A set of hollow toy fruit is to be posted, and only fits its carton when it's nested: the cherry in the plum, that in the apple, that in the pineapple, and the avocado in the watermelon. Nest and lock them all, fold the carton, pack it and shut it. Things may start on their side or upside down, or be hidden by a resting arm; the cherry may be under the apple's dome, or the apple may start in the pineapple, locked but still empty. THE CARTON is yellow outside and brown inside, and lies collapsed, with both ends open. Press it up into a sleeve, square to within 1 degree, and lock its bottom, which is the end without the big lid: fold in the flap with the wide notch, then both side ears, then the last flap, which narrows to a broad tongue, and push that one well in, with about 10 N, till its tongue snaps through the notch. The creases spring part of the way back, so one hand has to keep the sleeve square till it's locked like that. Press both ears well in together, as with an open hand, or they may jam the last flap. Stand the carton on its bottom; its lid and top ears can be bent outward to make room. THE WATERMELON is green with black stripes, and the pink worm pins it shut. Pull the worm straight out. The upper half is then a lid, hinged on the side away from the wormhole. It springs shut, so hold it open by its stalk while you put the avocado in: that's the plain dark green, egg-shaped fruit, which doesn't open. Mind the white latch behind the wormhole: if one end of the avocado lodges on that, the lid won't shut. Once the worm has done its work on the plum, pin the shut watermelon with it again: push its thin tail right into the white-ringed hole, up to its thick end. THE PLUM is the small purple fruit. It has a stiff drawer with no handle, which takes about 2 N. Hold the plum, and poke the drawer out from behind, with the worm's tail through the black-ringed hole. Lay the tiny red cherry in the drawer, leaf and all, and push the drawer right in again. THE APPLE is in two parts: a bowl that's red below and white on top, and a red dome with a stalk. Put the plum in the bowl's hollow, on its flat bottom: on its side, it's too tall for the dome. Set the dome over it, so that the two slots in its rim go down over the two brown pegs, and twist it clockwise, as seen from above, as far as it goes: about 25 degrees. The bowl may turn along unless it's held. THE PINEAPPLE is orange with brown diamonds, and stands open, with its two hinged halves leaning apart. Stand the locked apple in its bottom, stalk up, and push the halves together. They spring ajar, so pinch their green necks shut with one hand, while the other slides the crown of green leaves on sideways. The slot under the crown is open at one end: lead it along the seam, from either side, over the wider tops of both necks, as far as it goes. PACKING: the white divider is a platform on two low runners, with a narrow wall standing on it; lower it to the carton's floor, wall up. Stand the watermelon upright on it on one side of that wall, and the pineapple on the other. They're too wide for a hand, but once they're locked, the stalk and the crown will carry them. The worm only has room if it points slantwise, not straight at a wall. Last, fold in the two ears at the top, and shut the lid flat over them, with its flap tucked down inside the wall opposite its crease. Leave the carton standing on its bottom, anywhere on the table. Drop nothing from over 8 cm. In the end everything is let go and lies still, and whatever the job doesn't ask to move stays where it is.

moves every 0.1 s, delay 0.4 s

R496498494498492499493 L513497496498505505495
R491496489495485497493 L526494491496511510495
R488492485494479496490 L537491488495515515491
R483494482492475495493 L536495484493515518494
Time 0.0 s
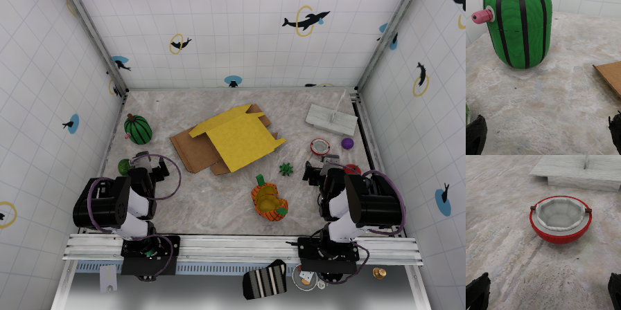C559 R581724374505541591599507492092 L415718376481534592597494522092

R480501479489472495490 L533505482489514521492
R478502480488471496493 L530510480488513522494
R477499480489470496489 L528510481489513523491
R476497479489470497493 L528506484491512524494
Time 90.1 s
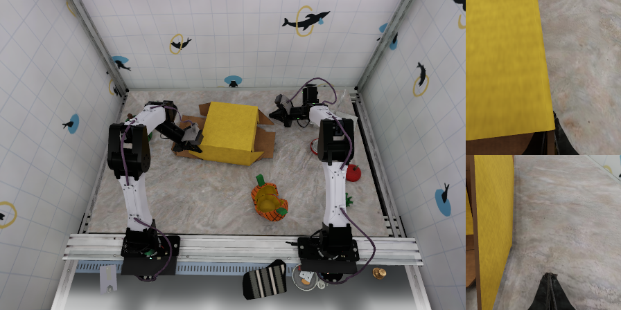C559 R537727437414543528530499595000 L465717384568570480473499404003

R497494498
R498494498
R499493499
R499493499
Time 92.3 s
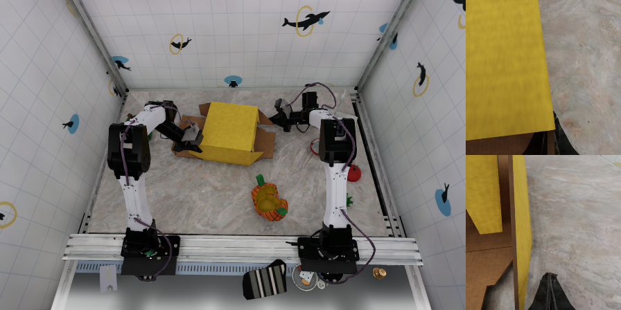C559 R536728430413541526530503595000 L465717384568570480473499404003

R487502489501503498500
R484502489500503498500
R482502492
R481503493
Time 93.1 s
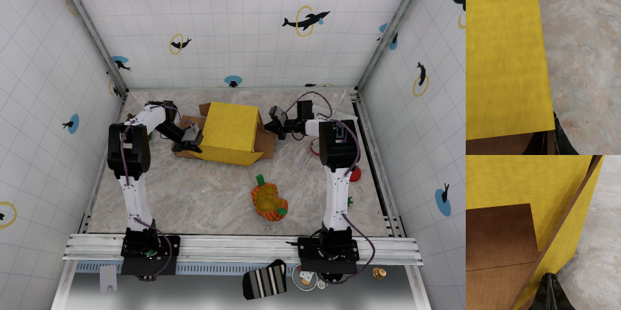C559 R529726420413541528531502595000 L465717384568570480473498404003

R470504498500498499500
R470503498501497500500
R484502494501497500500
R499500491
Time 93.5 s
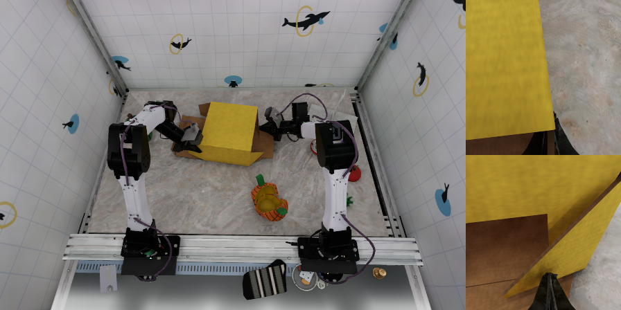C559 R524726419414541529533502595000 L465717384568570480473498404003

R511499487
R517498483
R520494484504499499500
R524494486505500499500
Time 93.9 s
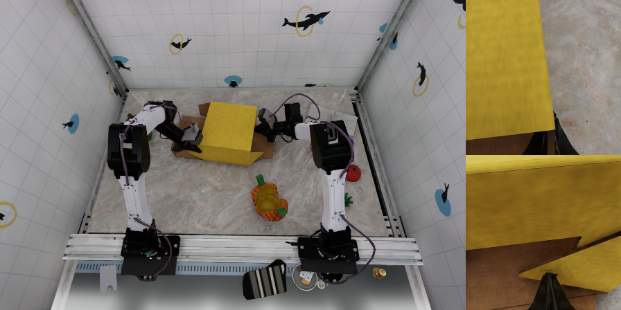C559 R518726417413542526530503595000 L465717384568570480474498404003

R526498483504499499500
R526502479
R524508477500499499500 L500500501
R521512476497499498500 L501499500
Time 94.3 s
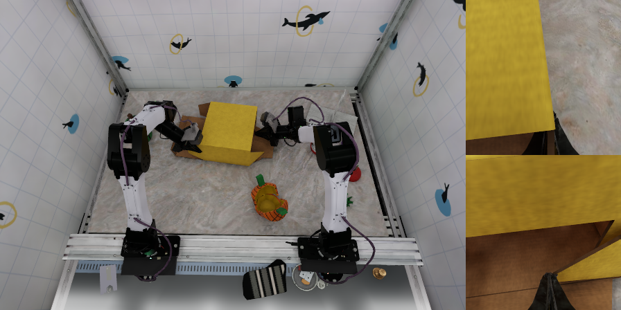C559 R521725411413542525529504596000 L465717384568570480474498404003

R517513479496499498500 L501499500501501499499
R513512482496499498500 L501498500
R509508487497497498523 L500498500501501497499
R506504490497496497523 L499498500500501495498
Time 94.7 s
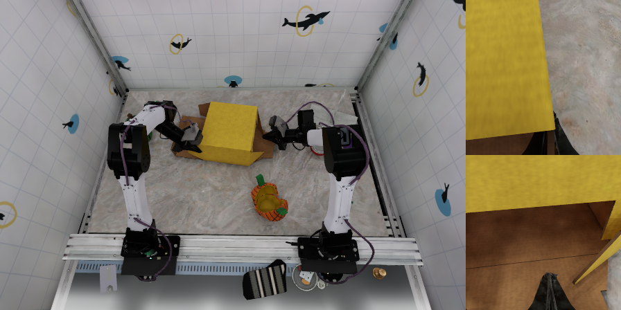C559 R529724405413541526529501596000 L465717384568570480474498404003

R504501492497494497539 L499498500500501494499
R504497496498494496524 L499498500499500492499
R503495498499493496535 L498499500498499492499
R503497497499493496524 L497501501496499492499
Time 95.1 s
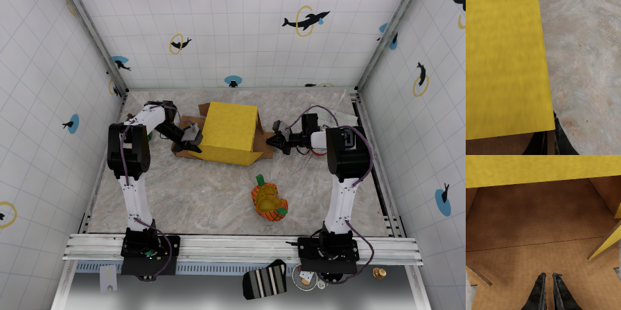C559 R532726400413543524528503596014 L465717384568570480473498404003

R503498498499494497535 L498502499496499494498
R503499500499496498524 L499502499495499495499
R503500502499497498512 L500502497495499496499
R503501502498498499500 L500502497495499496499
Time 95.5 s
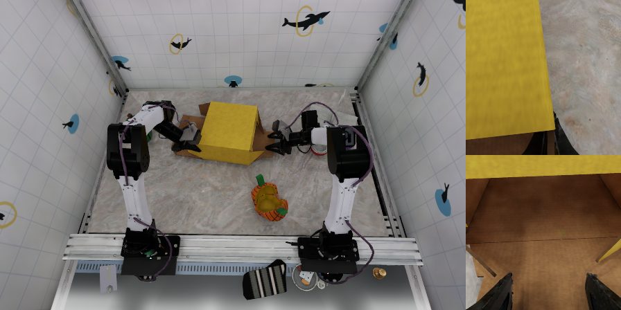C559 R532724399413546518522503598062 L464716385570569481472502404003

R503503502 L500502497495499496499
R503506500 L500502497495499496499
R503507499497499500500 L500502497496499497499
R503507500 L501502496496499498499
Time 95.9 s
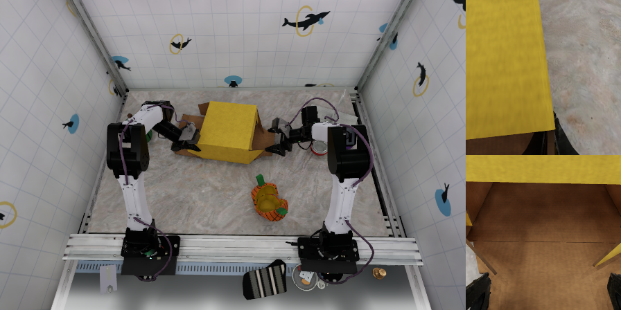C559 R532721400413547516518499598091 L464716385571568481472502404002

R503507500 L501501496497499499499
R503508501 L501501496
R502510499497500499500 L500502496
R501510498497500499500 L500502497
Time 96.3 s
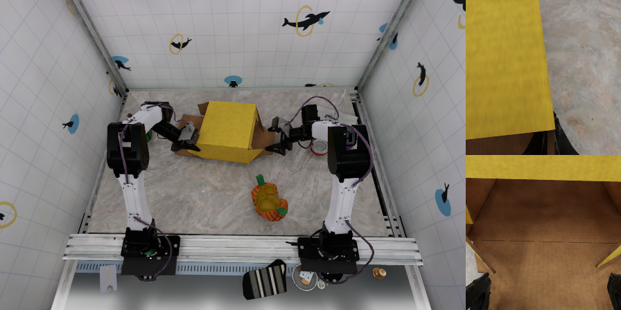C559 R531721400413547515517499599091 L464717386573565480473502404002

R500507498 L500502497
R500503500 L500502497
L500502497
L500502497
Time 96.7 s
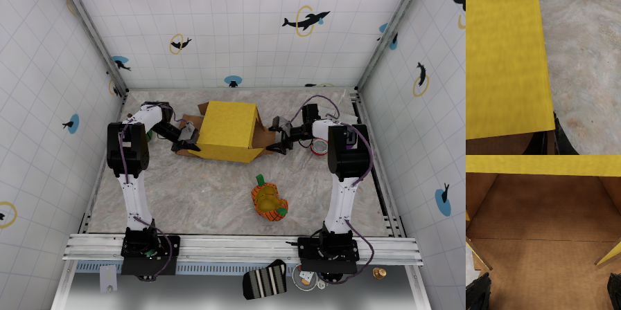C559 R532721401413547515517500599091 L464716386574564480473502404002

L500502497
R498500501500502500500 L500502497
R496500501 L500502498
R494500500
R493501500
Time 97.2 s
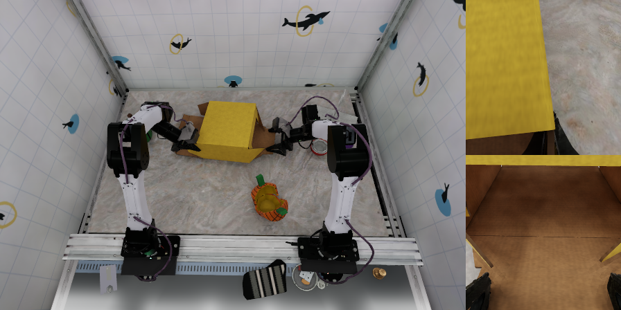C559 R532722400413547514516501599091 L464716385574564480473502404002

R493502500
R492503499
R493504501
R495504503
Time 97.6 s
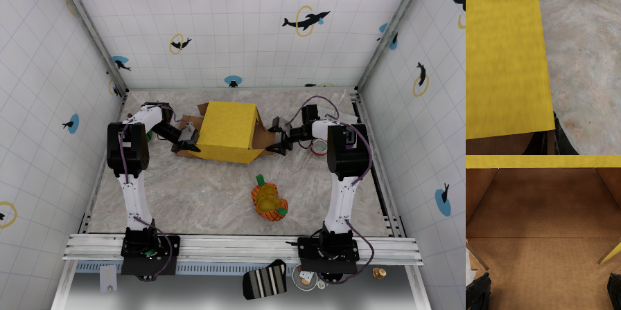C559 R532722401413547515518502598091 L464717385574564480473501404002

R495504506
R494503509
R492501509
R490500507
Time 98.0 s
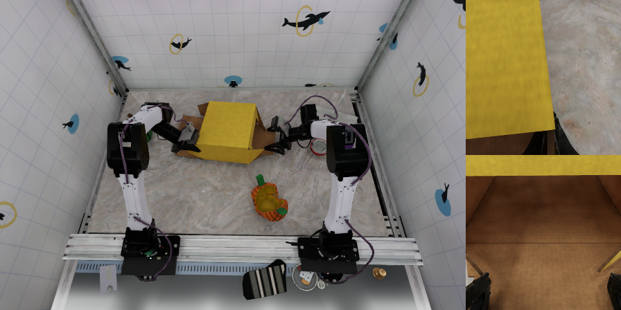C559 R531722401413547515518502598091 L464717385574564480473500404002

R489501504
R488502504
R491502504
R493502503
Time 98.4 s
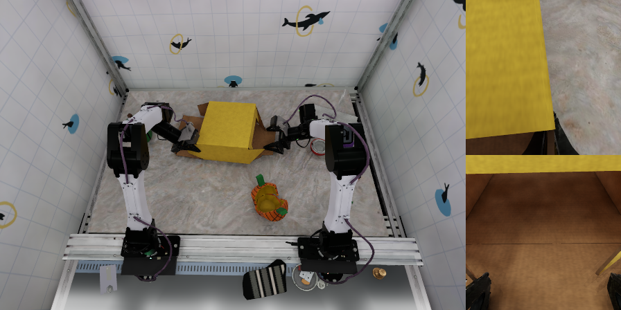C559 R530723403413547514518503598091 L464717385574564480474500404002

R494502502
R494502501
R495502501
R496502500
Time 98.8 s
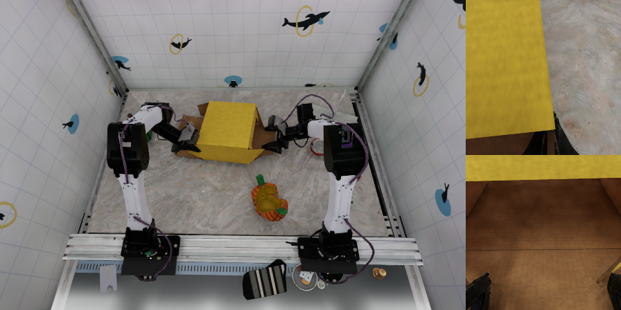C559 R528722403413547515518503598091 L464717385574564480474500404002

R497502499
R498502498
R499502498
R499502497
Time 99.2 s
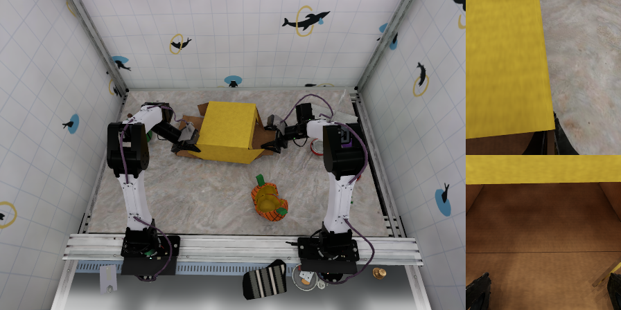C559 R527722404413548516519502598091 L464717385574564480474500404002

R499502497
R499502497
R500501498
R500500498
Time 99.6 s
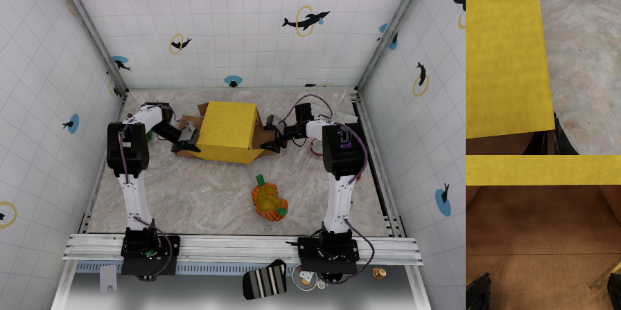C559 R527723404414548516519501598091 L464717385574564480474500404002

R500500498
R500500498
R500500498
R500500498
hold
R505500495499499500500
R511501493499497500500
R517500495500498500500
R521497499
R522493507503503501500
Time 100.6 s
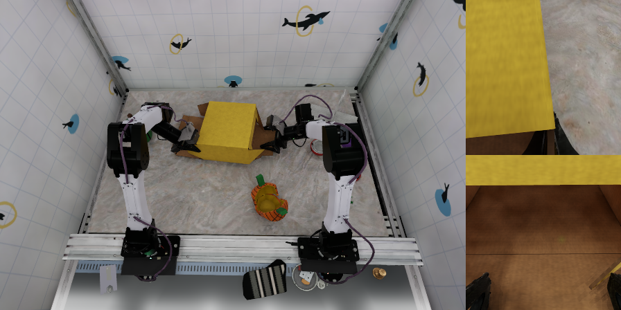C559 R527723404414548516519501598091 L464717385574564480474500404002

R524489515506507502500
R519488509507509502500
R514488500506511502500
R510483496506512502500
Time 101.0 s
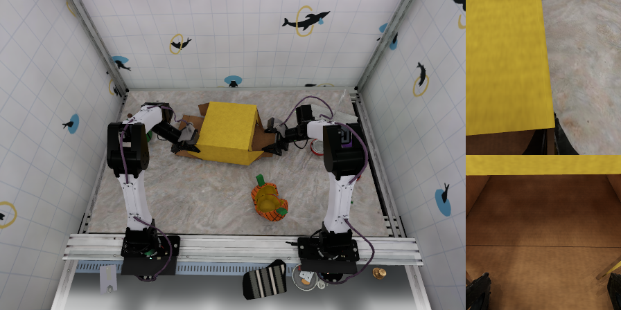C559 R529724401414549513517503599091 L464717385574564479473499404002

R508476500508514501500
R506476501509513500500
R504479499508511499500
R499481506509508499500
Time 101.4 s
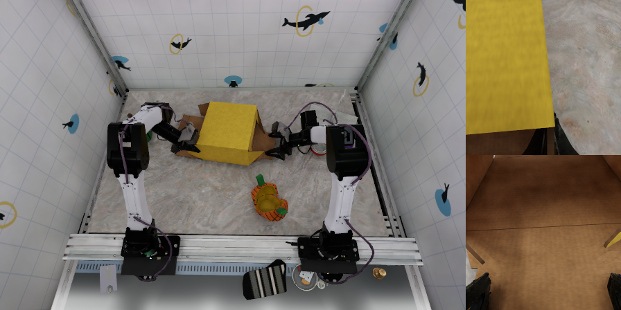C559 R532728397415549516523507597091 L464717385574564479473499404002

R495481513509506500500
R494481519510505500500
R495482519510504500500
R495484518509503500500
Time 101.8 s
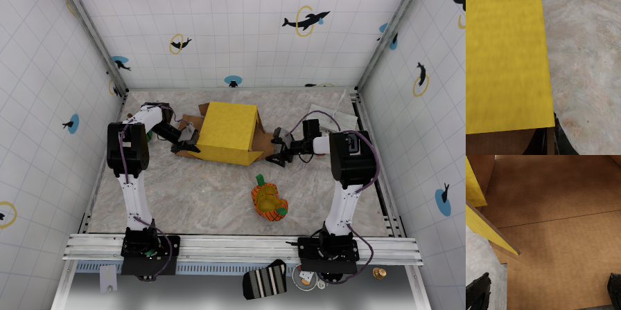C559 R533727391417550523532509594091 L464717385574564479473499404002

R495485517508503500500
R497486519508503500500
R500486522508503500500
R502487526508503500500
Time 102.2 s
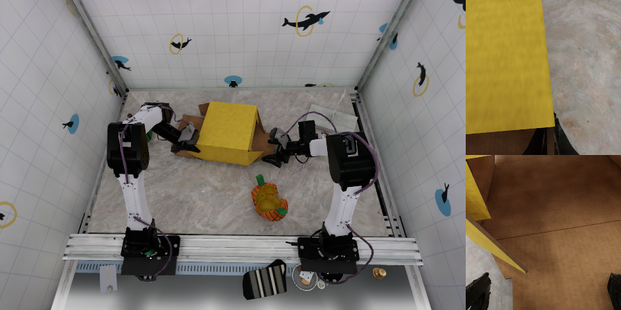C559 R530727391417550524533509594091 L464717385574564479473499404002

R503487529508503500500
R503489528507503500500
R504492524506502499500
R503492521505501499500
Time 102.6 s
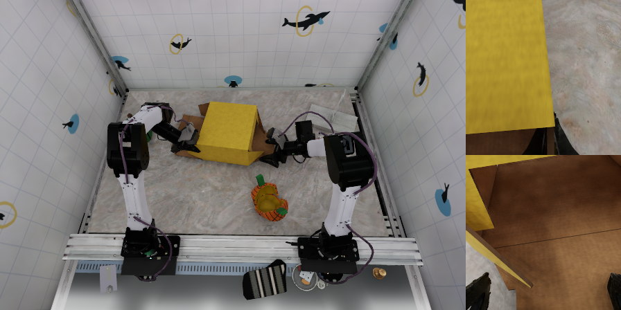C559 R527726391417550524532509594091 L464717385574564479473499404002

R502492521505499499500
R501491521506499500500
R500490522507498500500
R500489522508499500500
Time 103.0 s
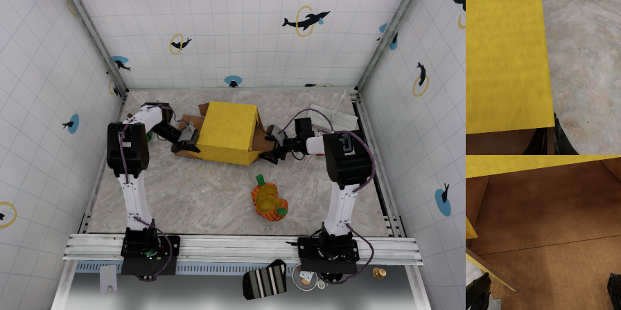C559 R526726394417549525532507594091 L464717385574564479474499404002

R500488521509499500500
R501487519509500501500
R502487518509500501500
R502487518509500501500
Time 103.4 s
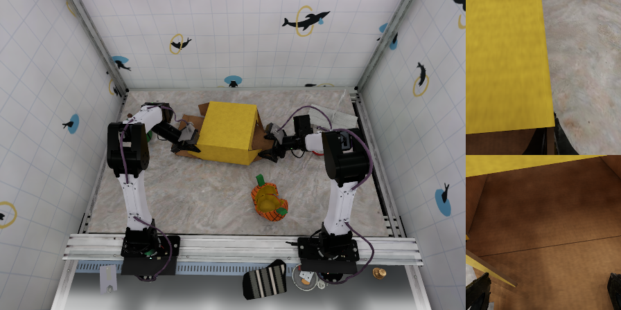C559 R526726396416550522531509595091 L464717385574564480474499403002

R502487518509500501500
R502487518508500501500
R502488515507501501500
R502491511506501501500
R502494506504501501500
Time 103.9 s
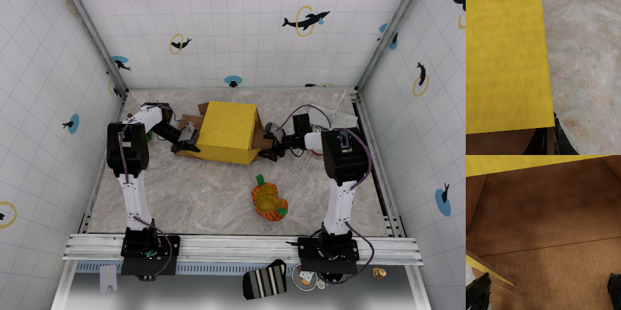C559 R526726397416550522530509595091 L463717385574564480474499403002

R501495505504500500500
R501496504
R501497503
R501497503
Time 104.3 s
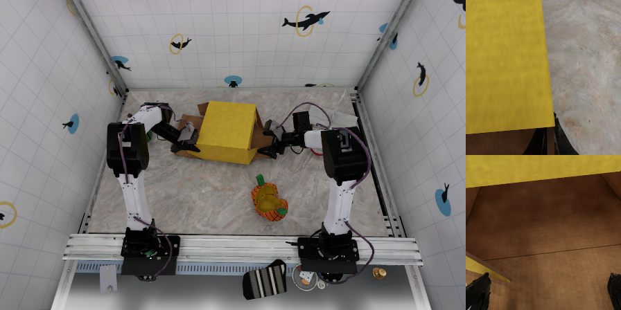C559 R525725400416549523529504596091 L463717385574564480475499403002

R501497502
R501498502
hold
hold
